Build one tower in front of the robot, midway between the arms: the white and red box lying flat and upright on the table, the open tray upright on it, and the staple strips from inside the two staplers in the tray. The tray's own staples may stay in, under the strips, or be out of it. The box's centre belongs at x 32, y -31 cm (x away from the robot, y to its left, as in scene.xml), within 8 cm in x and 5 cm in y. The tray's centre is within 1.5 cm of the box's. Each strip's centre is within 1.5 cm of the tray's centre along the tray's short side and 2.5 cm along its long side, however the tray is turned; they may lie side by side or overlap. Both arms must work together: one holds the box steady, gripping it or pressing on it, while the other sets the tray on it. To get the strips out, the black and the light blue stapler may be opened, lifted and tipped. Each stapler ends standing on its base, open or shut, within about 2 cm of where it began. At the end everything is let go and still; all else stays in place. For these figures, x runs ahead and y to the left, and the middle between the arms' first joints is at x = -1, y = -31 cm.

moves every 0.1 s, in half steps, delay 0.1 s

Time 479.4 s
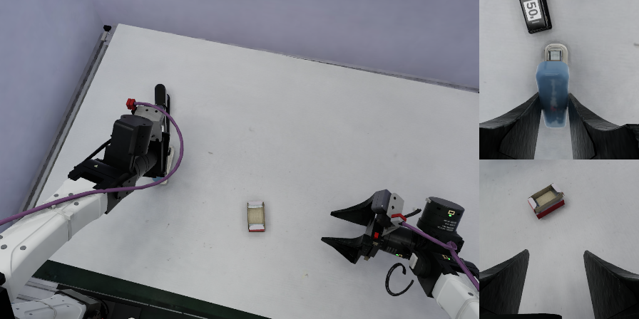C569 R549668275410521539543524587066 L452679317511575565599497486028

R501462514520496500500 L503494505545500499490
R501462514520496500500 L502494502545500499490
R501462514520496500500 L504494499545502499490
R501462514520496500500 L503496495543502499490
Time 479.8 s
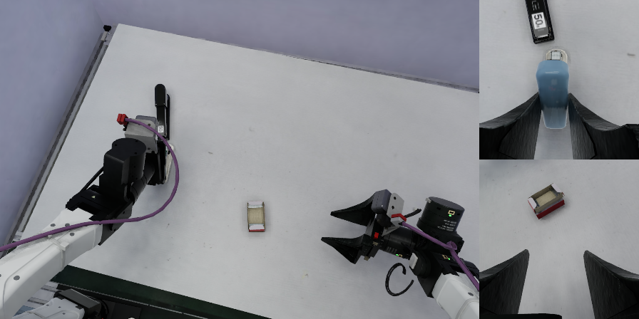C569 R549668275410521539543524587066 L452677316513558581599497487028

R501464514520496500500 L505496493543502499490
R503470512516496501500 L504496491541502499490
R502480510512498499500 L504496489541502499490
R502490508506498499500 L501496487539502500490
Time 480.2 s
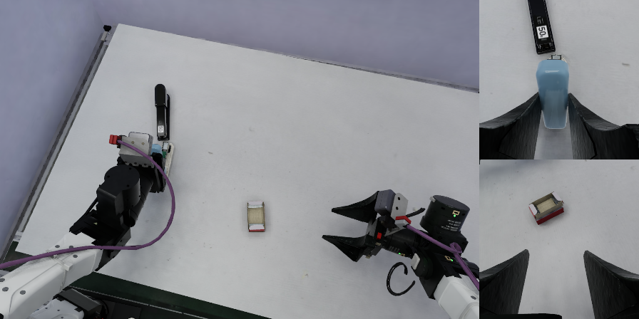C569 R549664276409517538541518589066 L451675315514538591599497487028

R501494506 L502498489533502501490
R503494505 L503500493527502502490
R503496503 L503502497515502505490
L505504497509502504490
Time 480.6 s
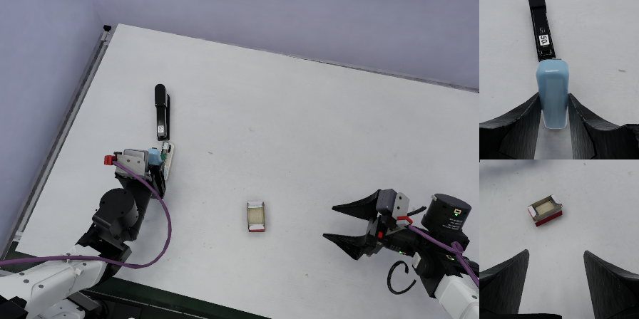C569 R549663277409517538541516590066 L451674314514523596599497486028

L505506497503502505490
L506510499
L500500500500500500490
hold
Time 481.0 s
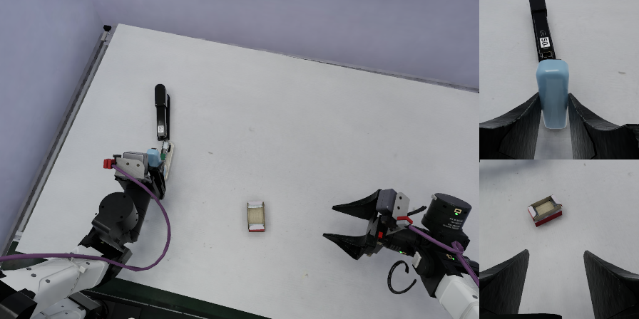C569 R549663277409517538541515590066 L451674314514522597599497486028

hold
hold
hold
hold
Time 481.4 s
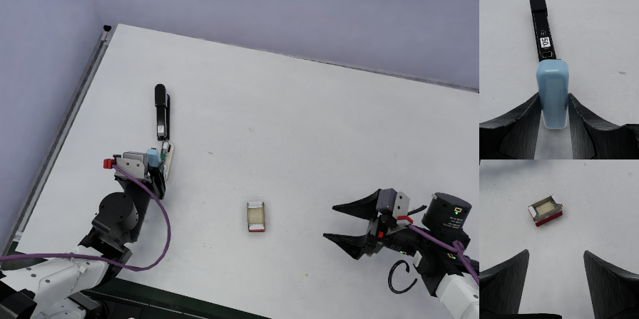C569 R549663277409517538541516590066 L451674313514522597599497486028

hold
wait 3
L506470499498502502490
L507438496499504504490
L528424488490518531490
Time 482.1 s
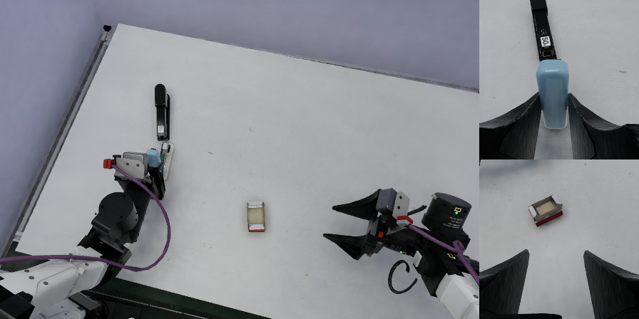C569 R549663277409517538541516590066 L450674312513525596599498487028

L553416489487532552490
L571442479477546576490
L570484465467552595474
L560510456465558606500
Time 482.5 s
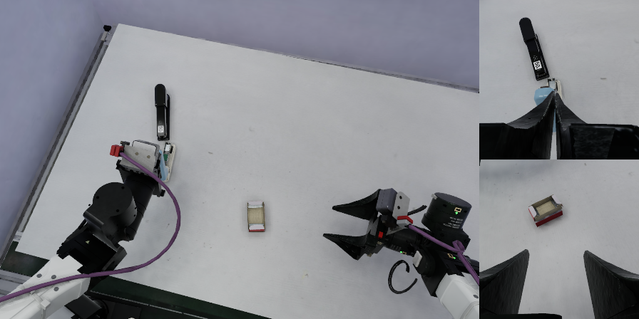C569 R549663277409517538541516590066 L460657311523530592593519470000

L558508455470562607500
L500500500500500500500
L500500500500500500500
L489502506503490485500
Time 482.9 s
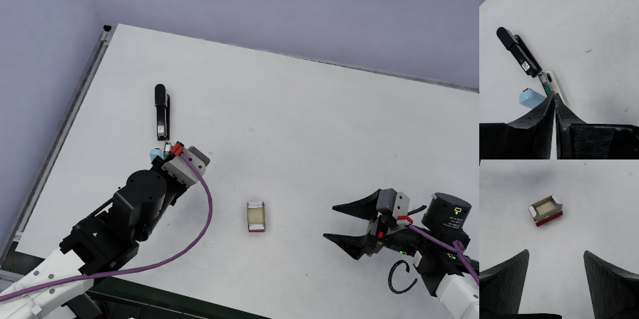C569 R549663277409517538541516590066 L464660306528546584580538453000

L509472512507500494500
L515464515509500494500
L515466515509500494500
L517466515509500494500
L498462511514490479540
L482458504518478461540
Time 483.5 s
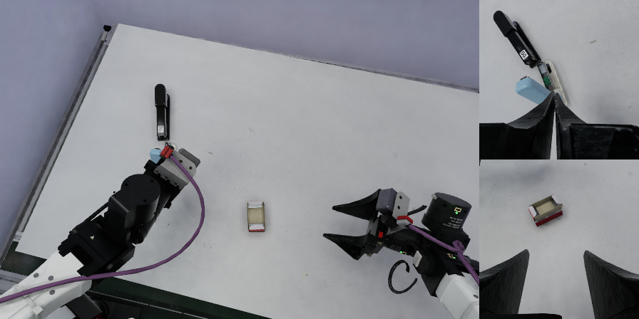C569 R549663277409517538541516590066 L464661306527547584580538453006

L463480498524466442540
L445506493529456426527
L447528501528456429523
L457528509529460433513
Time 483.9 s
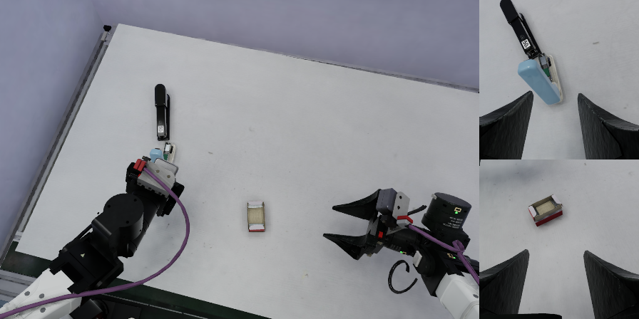C569 R549663277409517538541516590066 L456667301523537590593521468063

L478498521529468443500
L487480525530476451500
L495460526527482462500
L499456523524488470500
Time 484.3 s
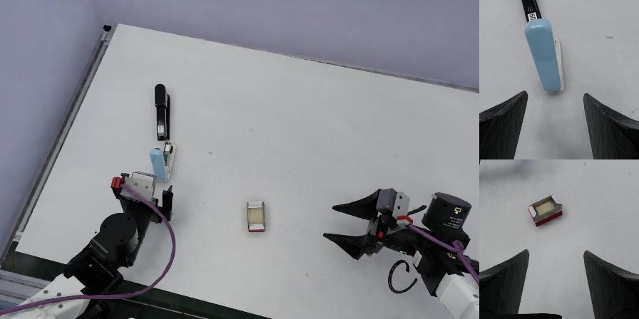C569 R549663277409517538541516590066 L453673301518528594598505480064

L500458520518490480500
L499466516516492486500
L497478513510494492500
L496482511509494492500
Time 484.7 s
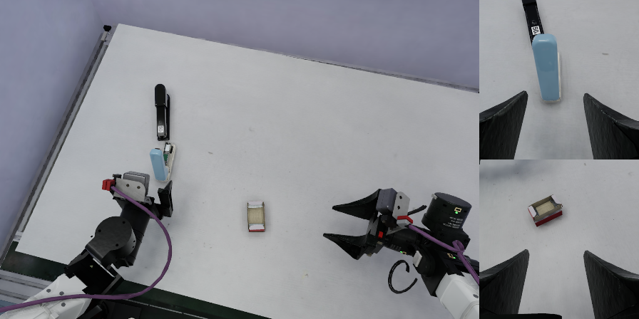C569 R549663277409517538541516590066 L453670302518522596598500482064

L496484511507496492500
L496486509507496494500
L496486509507496494500
L498486509507496494500
L498486509507496494500
L498486509507496494500
L498486509505496495500
L498486509505496495500
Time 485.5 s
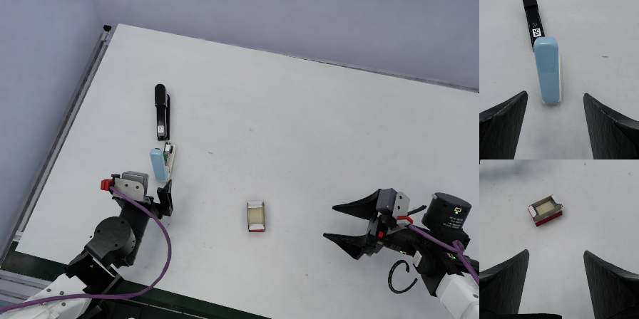C569 R549663277409517538541516590066 L453670302517521596598499482064

L498488509505496495500
L498488509505496495500
L498488509505496495500
L498488509505496495500
L498486509505496495500
L498488509505496495500
L498488509505496497500
L497488507505496497500
L497490507505496497500
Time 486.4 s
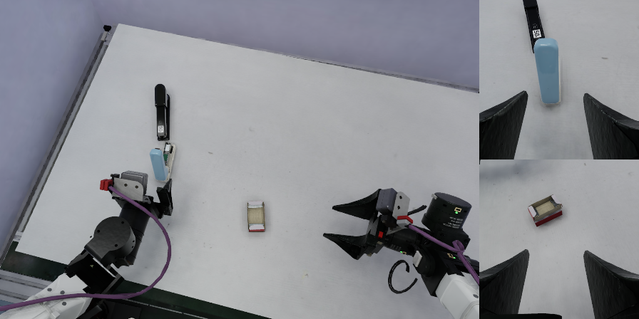C569 R549663277409517538541516590066 L453669303517521596599498483064

L497490507
L499490506
L499492504
L499492504
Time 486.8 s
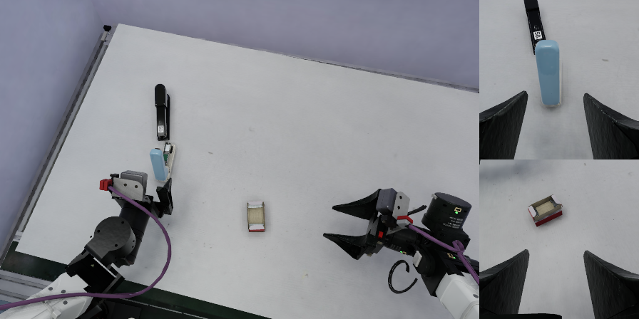C569 R549663277409517538541516590066 L453669303516520597599498484064

L499492504
L500494518
L503498534
L505498542502496498500
L512486545505498497500
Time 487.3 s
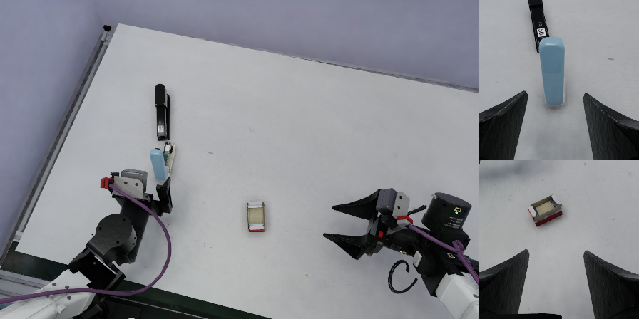C569 R549663277409517538541516590066 L451674305512524596599500487064

L520466547510500492500
L522462546512502491500
L520470545511502494500
L519474543511502494500
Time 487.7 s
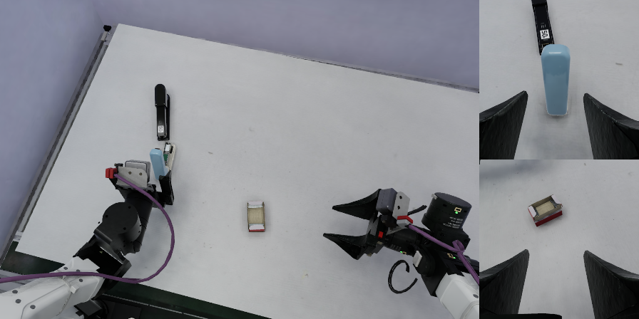C569 R549663277409517538541516590066 L452673309511523597599500489064

L517474543511502494500
L518474545511502494500
L516470537511502494500
L516470529511504494500
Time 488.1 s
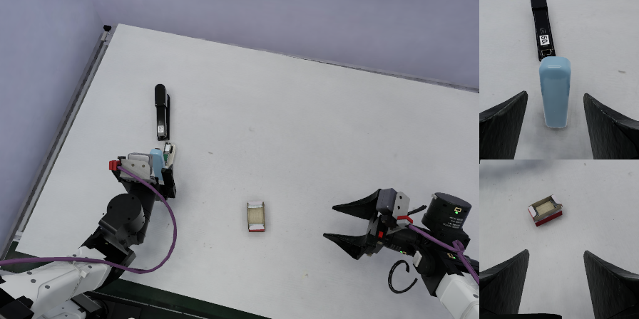C569 R549663277409517538541516590066 L452674314510523597600499490064

L516470519509504496500
L514472517509504496500
L514474516507504496500
L514474516507504496500
